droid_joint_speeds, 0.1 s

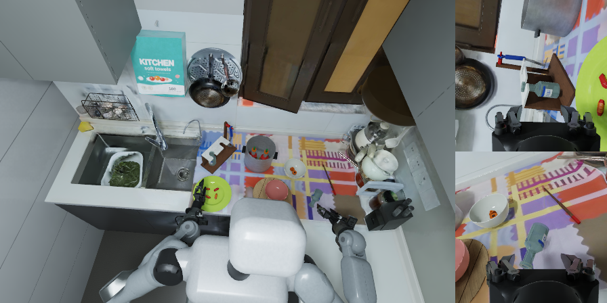R joints 65 -47 -107 120 76 -40 7, 378 -463 104, 73 6 -69, -16 -96 -25, 79. L joints 86 -47 -7 -127 55 35 2, 432 192 143, 96 -11 -25, -26 -14 -95, 66. Camera -89 42 1349, 52 3 -85, 9 -100 2

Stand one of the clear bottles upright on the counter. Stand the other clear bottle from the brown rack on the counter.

[0.74, 0.09, -0.51, -0.13, 0.89, -0.03, 1.27, 0.13, -0.59, 0.61, 0.85, 0.06, 2.02, 0.32, 1.24, 0.26]
